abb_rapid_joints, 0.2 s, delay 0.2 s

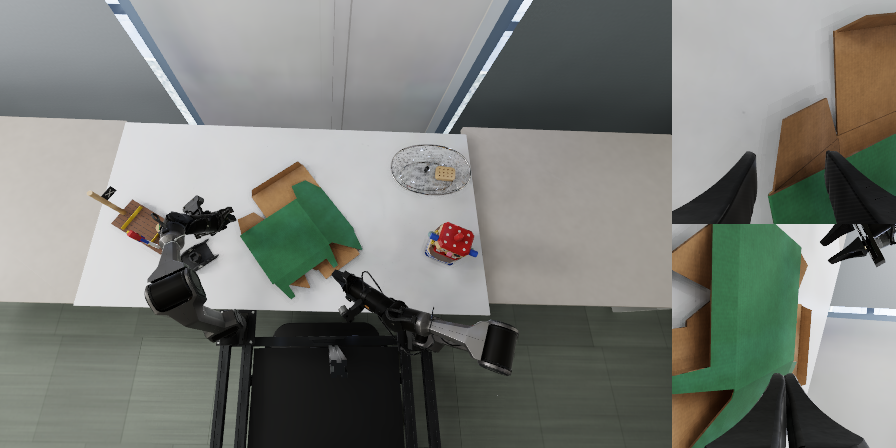R joints 73 68 -16 37 -26 -116, 157 -23 162, 54 73 -43, 26 34 90, 0. L joints 26 99 -55 -41 49 21, 337 353 97, 37 -36 -86, 42 -76 49, 42. Camera 0 0 1108, 32 -2 -95, 3 -100 3
T_ROB_R: MoveAbsJ [72.8,67.7,-15.8,37.4,-26.4,-116.1], vmax, fine, tool0;
T_ROB_R: g_MoveTo 0.0;
T_ROB_L: MoveAbsJ [25.5,98.6,-54.6,-41.2,49.2,20.7], vmax, fine, tool0;
T_ROB_L: g_MoveTo 41.6;

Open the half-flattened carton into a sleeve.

T_ROB_L: MoveAbsJ [27.2,99.0,-53.8,-42.9,51.0,22.1], vmax, fine, tool0;
T_ROB_L: g_MoveTo 42.0;
